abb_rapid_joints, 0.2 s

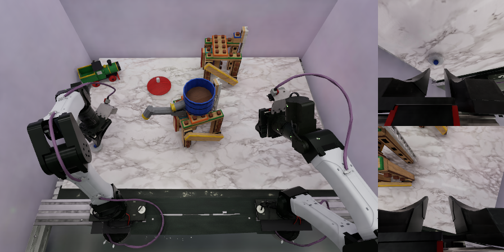R joints 15 52 47 -34 0 0, 267 -234 176, 74 19 -65, 26 -97 1, 58. L joints 18 102 72 -61 -1 48, 263 428 55, -4 0 -100, -48 -88 2, 37. Camera -107 49 848, 48 -1 -88, -1 -100 0
T_ROB_R: MoveAbsJ [15.1,52.4,46.6,-33.6,0.3,0.0], vmax, fine, tool0;
T_ROB_R: g_MoveTo 57.9;
T_ROB_L: MoveAbsJ [18.4,102.5,72.0,-61.1,-1.0,47.6], vmax, fine, tool0;
T_ROB_L: g_MoveTo 37.1;

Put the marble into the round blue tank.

T_ROB_R: g_MoveTo 58.6;
T_ROB_L: MoveAbsJ [18.8,102.7,69.6,-57.0,-0.8,45.7], vmax, fine, tool0;
T_ROB_L: g_MoveTo 36.4;
